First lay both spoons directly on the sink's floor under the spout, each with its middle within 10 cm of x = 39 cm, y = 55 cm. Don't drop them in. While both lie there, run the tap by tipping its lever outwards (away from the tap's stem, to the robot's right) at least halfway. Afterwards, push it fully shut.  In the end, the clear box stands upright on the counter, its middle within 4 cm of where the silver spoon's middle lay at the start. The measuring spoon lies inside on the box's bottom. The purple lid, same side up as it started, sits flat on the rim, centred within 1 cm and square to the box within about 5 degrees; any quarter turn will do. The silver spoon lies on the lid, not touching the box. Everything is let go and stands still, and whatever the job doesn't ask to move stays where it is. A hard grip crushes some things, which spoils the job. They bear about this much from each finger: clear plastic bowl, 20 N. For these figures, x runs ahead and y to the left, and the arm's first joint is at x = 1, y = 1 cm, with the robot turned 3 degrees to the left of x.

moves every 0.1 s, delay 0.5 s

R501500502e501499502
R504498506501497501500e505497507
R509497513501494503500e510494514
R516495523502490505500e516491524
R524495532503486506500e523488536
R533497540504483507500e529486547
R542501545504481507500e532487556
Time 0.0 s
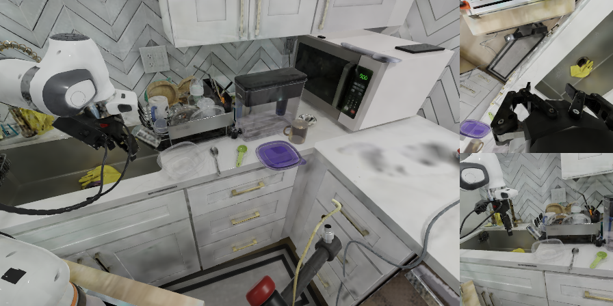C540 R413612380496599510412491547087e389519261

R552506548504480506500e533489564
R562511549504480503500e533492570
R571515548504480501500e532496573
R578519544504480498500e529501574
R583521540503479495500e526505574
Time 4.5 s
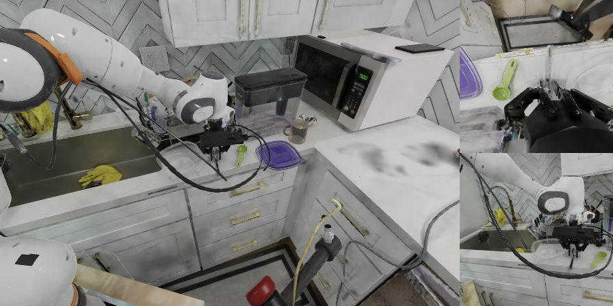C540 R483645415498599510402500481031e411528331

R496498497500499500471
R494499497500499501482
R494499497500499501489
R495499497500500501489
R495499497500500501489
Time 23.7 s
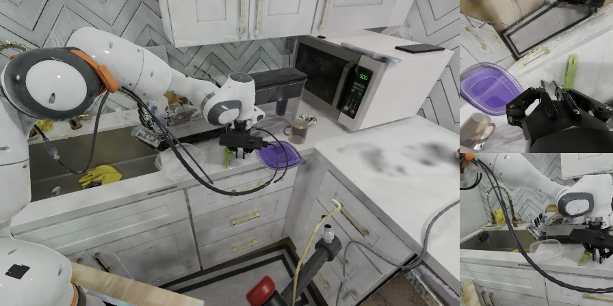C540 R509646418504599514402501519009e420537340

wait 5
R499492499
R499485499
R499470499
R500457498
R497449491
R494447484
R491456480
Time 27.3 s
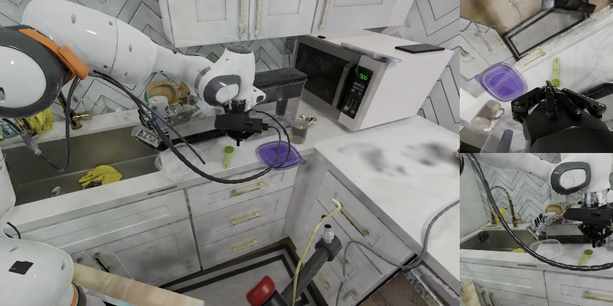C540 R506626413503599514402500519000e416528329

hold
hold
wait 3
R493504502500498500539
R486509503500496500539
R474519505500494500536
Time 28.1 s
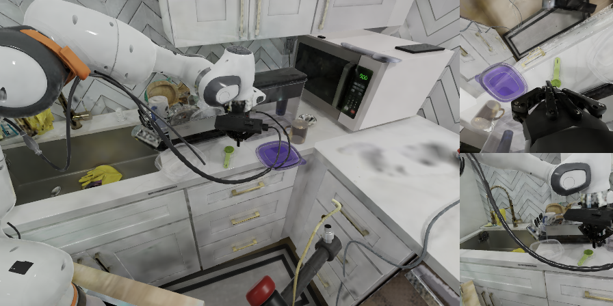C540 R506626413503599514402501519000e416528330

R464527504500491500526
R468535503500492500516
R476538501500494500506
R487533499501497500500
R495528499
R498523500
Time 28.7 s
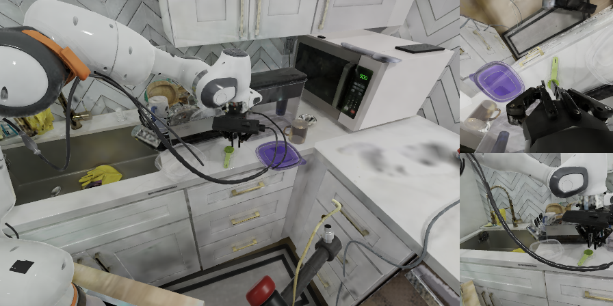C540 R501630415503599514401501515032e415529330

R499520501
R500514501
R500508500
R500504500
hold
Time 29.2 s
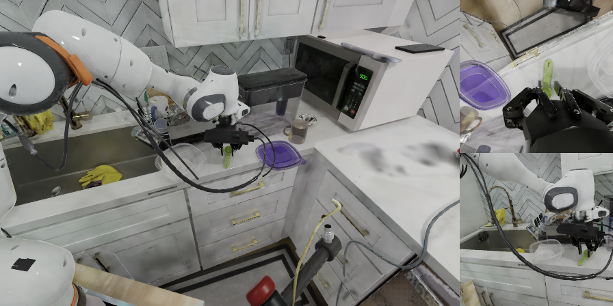C540 R495642416504599513401502511038e414530333

hold
hold
R500500499501499502461
R500500499501499501461
R499500499500500501464
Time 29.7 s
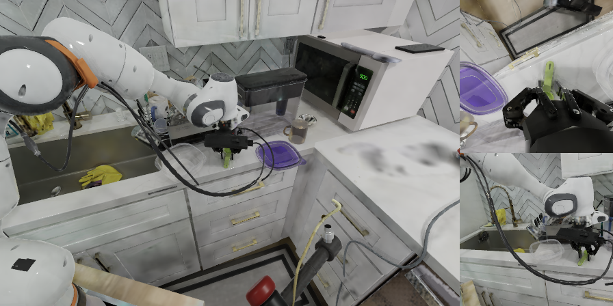C540 R495646417504599512401503511038e414531335

R499500499500500501475
R498501499500500501481
R498501499500500501481
R498501499500500501481
R498501499
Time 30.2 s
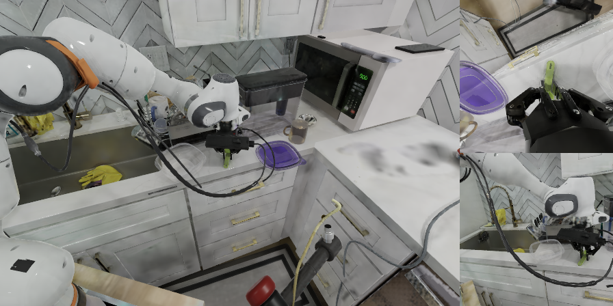C540 R496646417503599514401501511018e414531334

R498501499
R498501499
R498501499
R498493499
R498486499
R498471499
R498457498
R496447493
R495444486
R493452482
R492462481498502499490
R492477484497502499490
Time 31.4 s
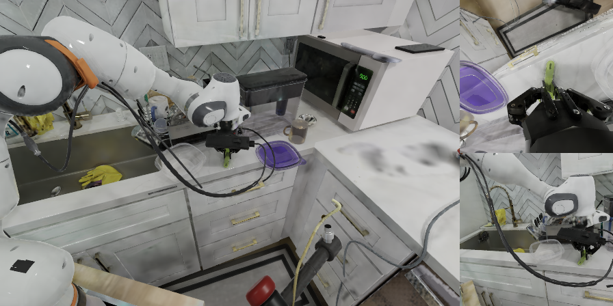C540 R495641417501599516400500510018e414529331

R494488487497502499490
R495494491497502499490
R498496492497502499490
R499496493497502499490
R500495494498503499490
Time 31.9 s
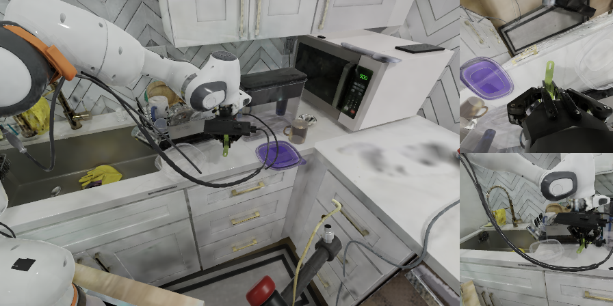C540 R494628414501599517400500509018e413525325

R499494495498502499490
R499495497
R498497498
hold
hold
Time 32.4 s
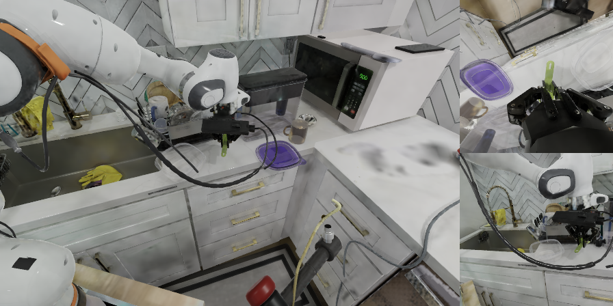C540 R493627412502599515400501510018e412523323

hold
hold
hold
hold
R491499498500498500490
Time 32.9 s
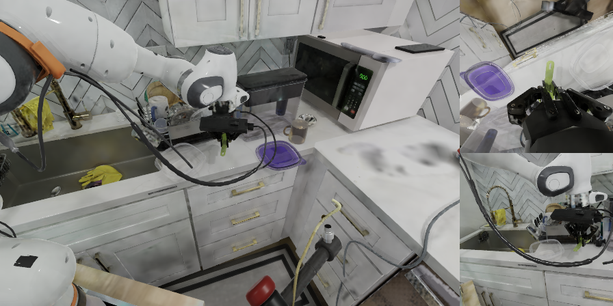C540 R493626411502599514401501510018e412523322

R482499494500495500490
R462498488501491500490
R447496482501487500490
R430495476502484500490
R419493473504481500490
R411492471505480501490
R407491469505479501490
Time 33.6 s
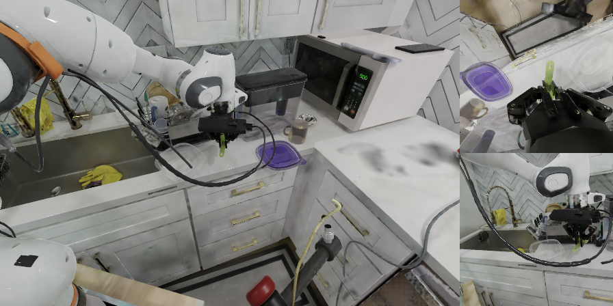C540 R489627410502599512400501507018e411521318

R407491468506479501490
R409491468506479500490
R410491470506480500490
R411492472505480500490
R412494476505480500490
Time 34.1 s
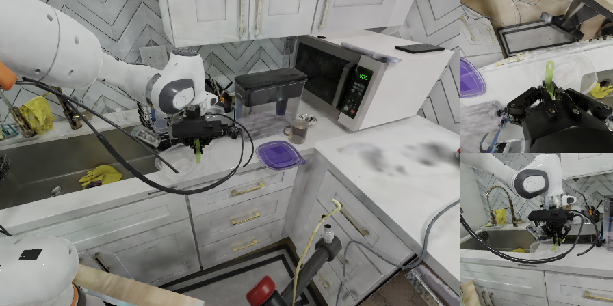C540 R459626399498600509402500480018e409516296

R412496479504479500490
R412499485503479501490
R412501491503479500490
R412504499502479501490
R411506506502479501490
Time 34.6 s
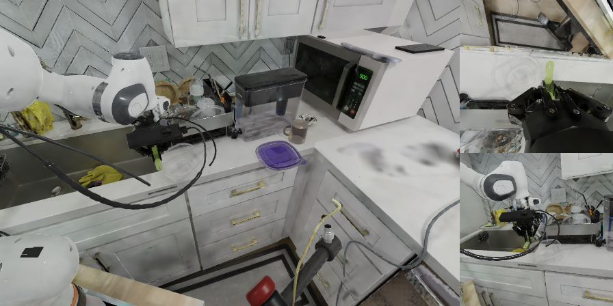C540 R428625389495599510410500456018e409516276

R411510516502479502490
R412513524502479502490
R414519533501479502490
R416522540500479502490
R418529546500478501490
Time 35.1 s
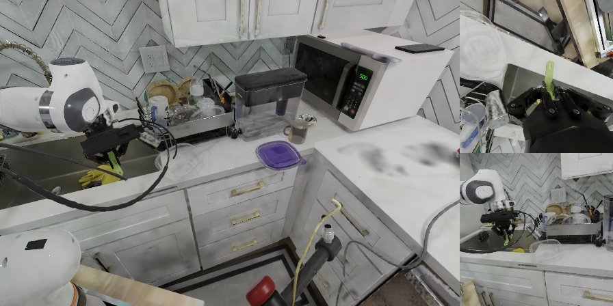C540 R394626384493599509427501432018e409517269

R419536549500478501490
R423548549499479501490
R425557547499480501490
R432568544499486500490
R438576541500492500490
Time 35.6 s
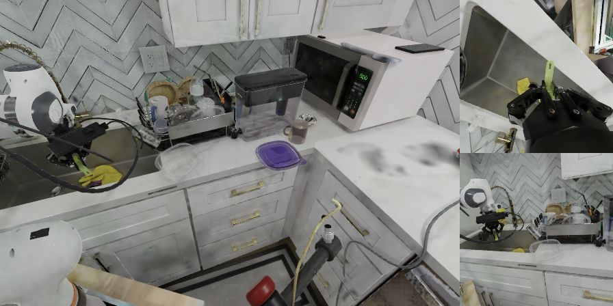C540 R362631388489599509448502415018e405515283

R446585537500496501490
R452590533
R457594530
R460595529
R460592530
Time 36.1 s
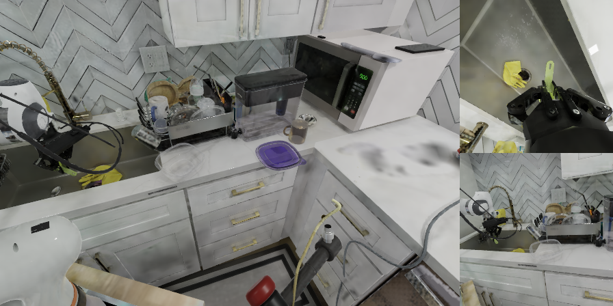C540 R337649398488599505468501405018e388518308

R459589531
R463576530
R468566528
R477553523
R483543519
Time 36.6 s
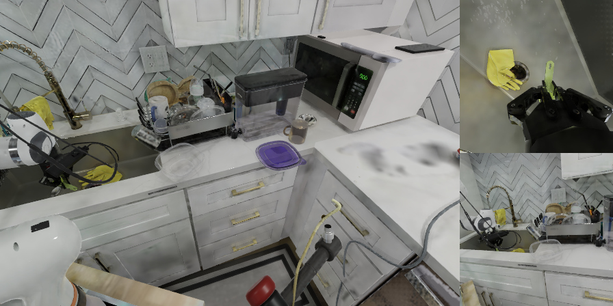C540 R322679403488599505470501405018e369532329

R489533515501502502490
R493526512501502502490
R495518510501502502490
R496514508501502502490
R496511507500502502490
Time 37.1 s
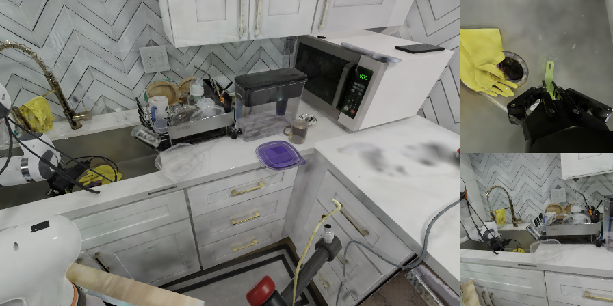C540 R313699408489599504471501404018e359548341

R497510506500502502490
R497510506500502502490
R497510505
R498510505
R498508504
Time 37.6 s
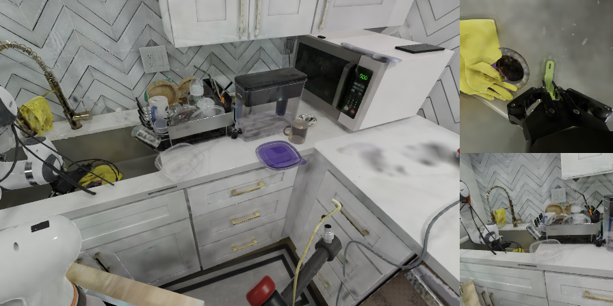C540 R312703410489599505471501404018e357552344

R499505503
R500501502
hold
hold
hold
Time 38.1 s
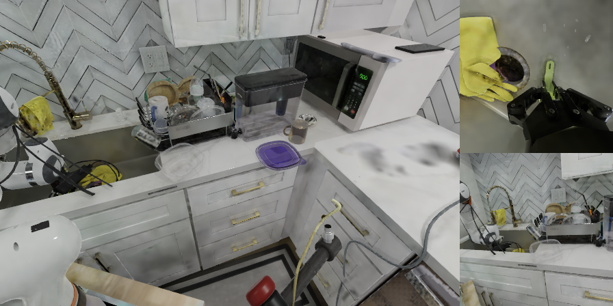C540 R311706411488599505469501405018e356554344

R501499499
R501499499
R501499499
R501499499
R501499499
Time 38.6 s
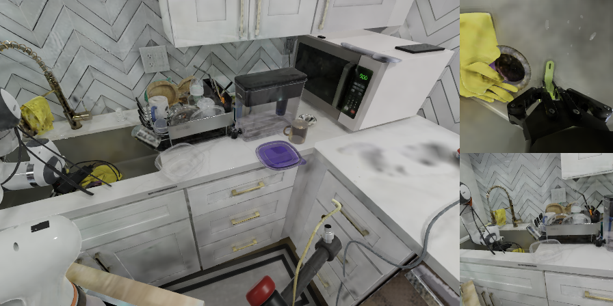C540 R311706412487599505469501405018e356555345

R501499499
R501499499
R501499498
R501499498
R501499498
R501499498
R501499498
R501499499500500500517
R501498499500500500517
R501498499500500500517
R500498499500500500510
R500497500
R500496500
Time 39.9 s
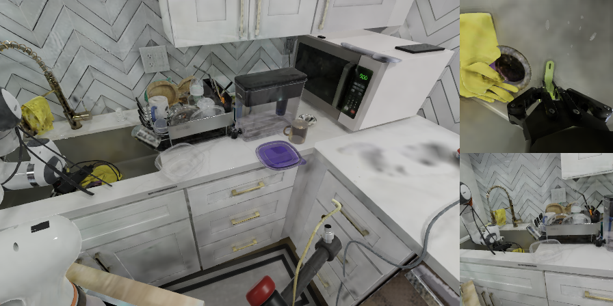C540 R311706412487599505469501405022e356555345

R504487498
R508478496
R517461493
R524447490
R533431493501503501500
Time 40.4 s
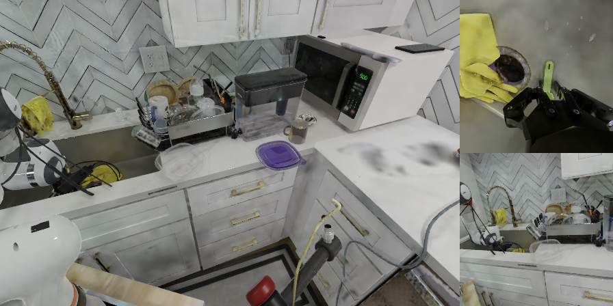C540 R311706411487599505469501405035e357554345

R540420496501506503500
R543415507503513508500
R544415516504518512500
R541418526506522515496
R535422533507524516500
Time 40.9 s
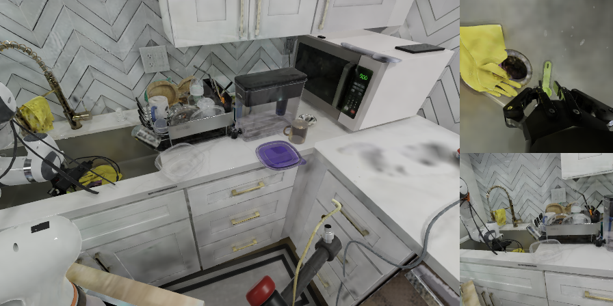C540 R315694411485599507468502405035e362545340

R527425541509523517495
R520428548510522517500
R512431554512517516500
R507433560513513515500
R500434568514510515500
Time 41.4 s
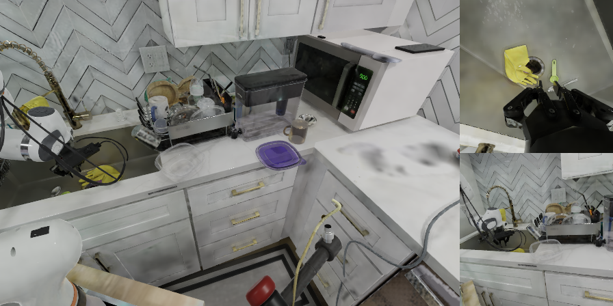C540 R330664421475595520447503415031e376529329

R495436574515509515500
R491438579515509515500
R488441582515509515500
R486449579514508514500
R486457576513507513500
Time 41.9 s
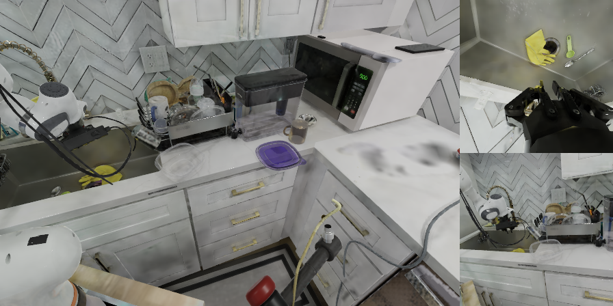C540 R338638439464584540429503430029e385523322

R487470565510506510500
R489478555508505508500
R491489540505503506500
R491497528503502504500
R493501521502501503500
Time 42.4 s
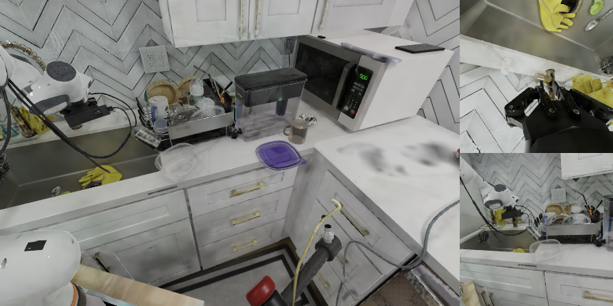C540 R336612464455566560421502439029e386524325

R494502517
R494502515
R495502514
R495502512
R497502509
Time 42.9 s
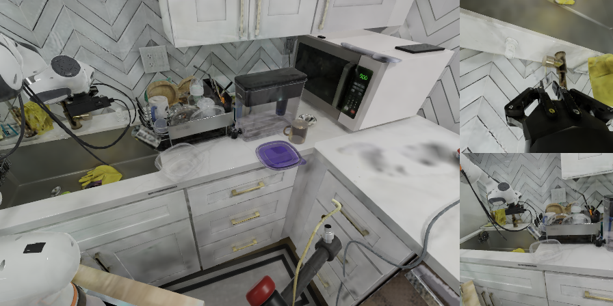C540 R335608472454561565419501442029e386527330

R498501506
R499499502
hold
R500498498
R501499497
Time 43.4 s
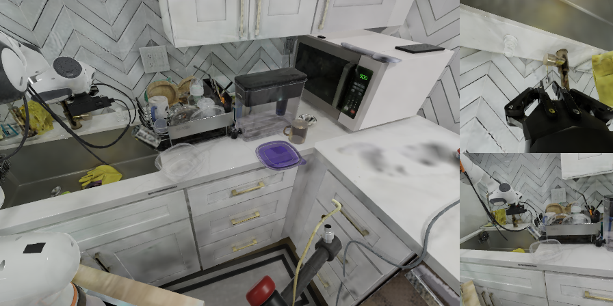C540 R334609475454560565419500442029e385529332

R501499497
R501499497
R495505502
R489511508
R480521518
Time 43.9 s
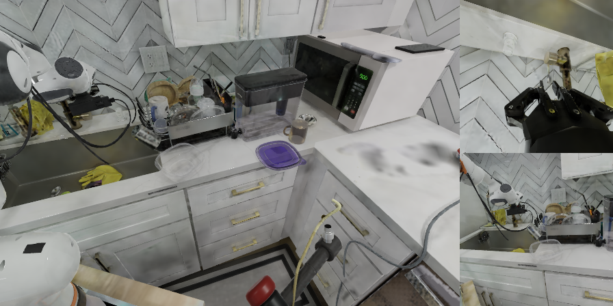C540 R333609476454559566418500442029e385530335

R473529527
R473531532
R474530533
R479527532
R482523532
R494516527
R504511523
R510507518
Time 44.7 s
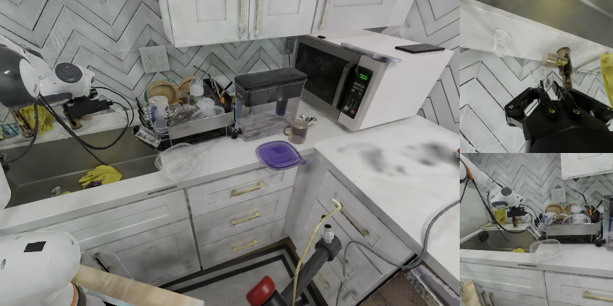C540 R326616481453560565419500441029e382536341

R512505514
R511504510
R512504510
R510504509
R508503508
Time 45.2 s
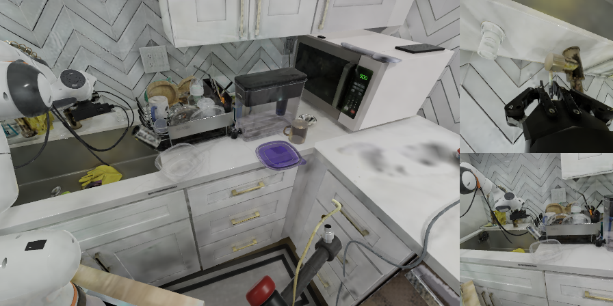C540 R324622489453559566419500442029e379543347

R505502507
R503501506
R503501506
R503501506
R502502505
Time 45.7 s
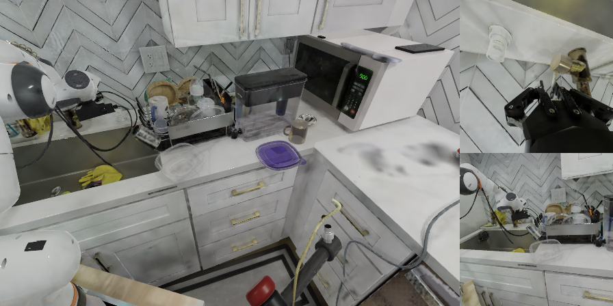C540 R327623490454560566418500443029e380544348

R502502504
R501502502
hold
hold
hold
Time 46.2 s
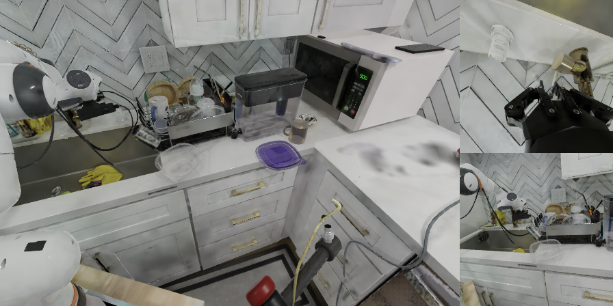C540 R327623491454559566418500442030e380544349

R499500498
R499500498
R499500498
R499500498
R499500498
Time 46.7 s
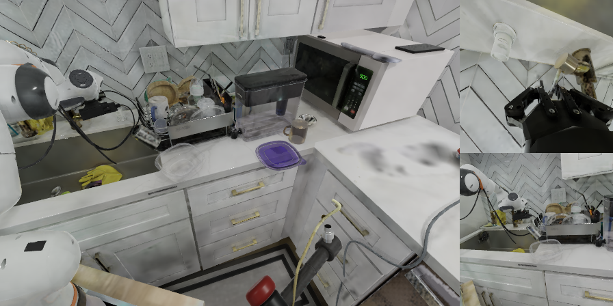C540 R328623492454560566419501442030e380545349

R499500498
R499500498
R499500498
R499500498
R499500498
R499500498
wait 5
R494498497
R487497494
R481496492
R478496490
R481496491
R482499491
R484501491
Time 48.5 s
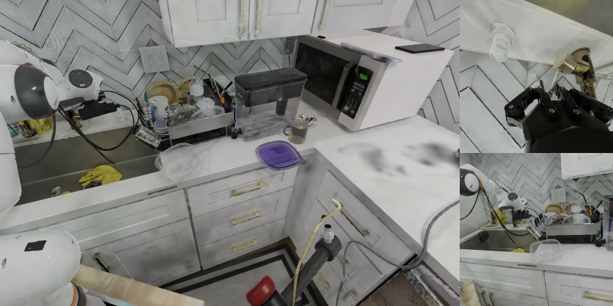C540 R326623492453560565419500442030e380545349

R486503491
R487505491
R488506491
R491507492
R494508493
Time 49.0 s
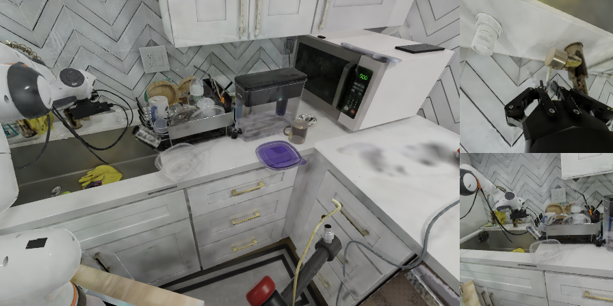C540 R320621490453559565419500442030e377545348

R496508494
R497508494
R497508494
R496508494
R496508494
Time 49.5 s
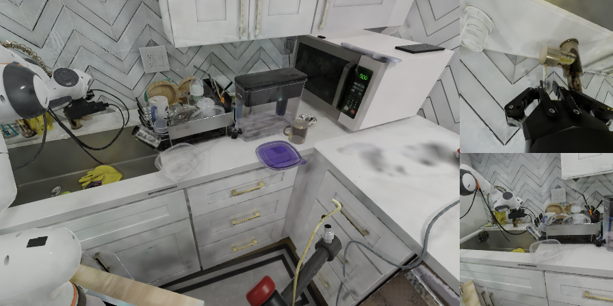C540 R317620489453559566419500442030e376545347

R496508494
R504507495
R512506497
R520500491499500499506
R526494484499500499506
R531487466498499498505
R531481450498497497500
R527494432494494494500
R523510419490491491500
R520527412487490489500
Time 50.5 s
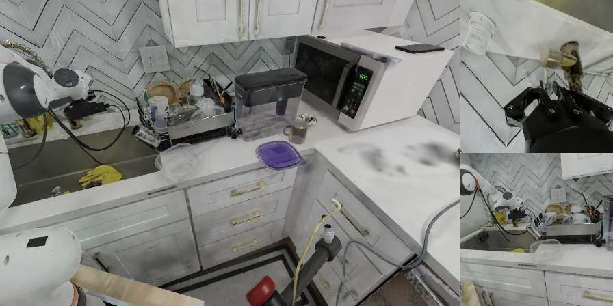C540 R320622488454560566418500443035e377542346

R520537411485490488500
R517543413485491488500
R513544416485491488500
R507545420486491488500
R503546424486491488500
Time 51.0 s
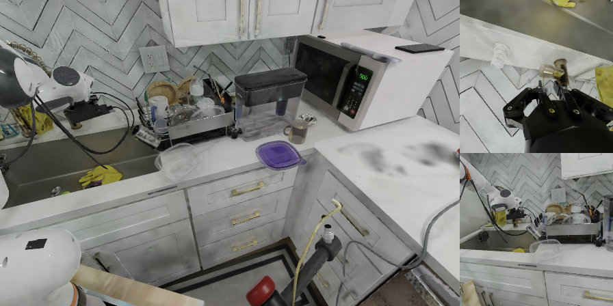C540 R329624470456569558421502438036e381532336

R497548430487487486500
R492549435488483485500
R486551443489478484500
R481553450490474484500
R474558459490473483500
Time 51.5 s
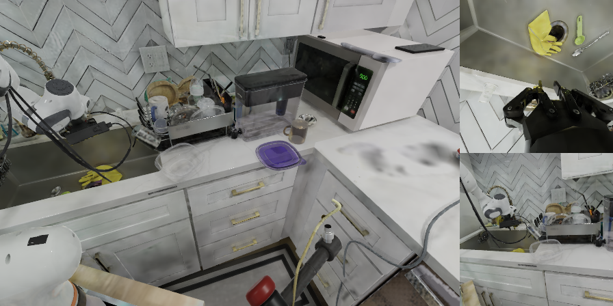C540 R334644440464585538429501430036e382526327

R469562467491472483500
R467561479494479487500
R465557490496486492500
R470546502499493497500
R475536510501496499500
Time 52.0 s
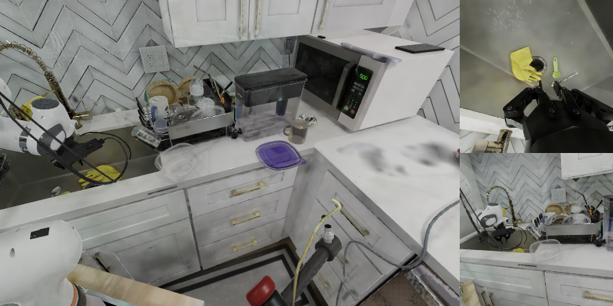C540 R330668413479597512454501411036e375528328

R481521516502498501500
R484510517503499502500
R486502517503499502500
R486498516503499503500
R487497515503499503500
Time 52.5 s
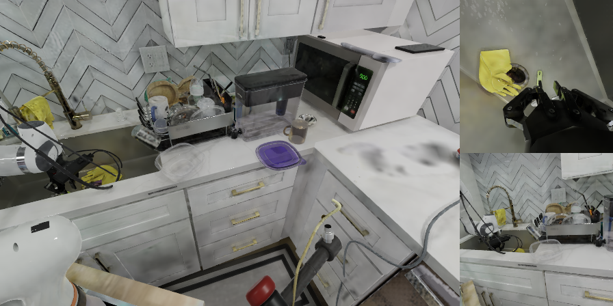C540 R323686403488599503468499405036e367535333

R487497514503499503500
R489499511502499502500
R493501508
R497502504
R500502502
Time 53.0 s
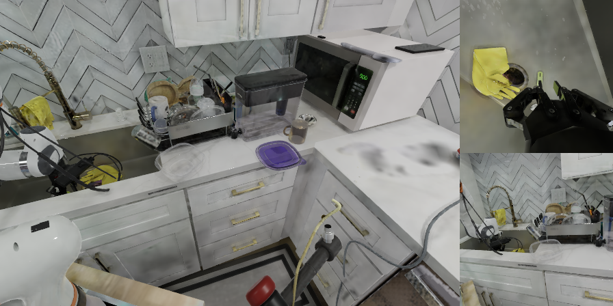C540 R322689405489599503468499405036e364539336

hold
hold
R500498499
R500498499
R500498499
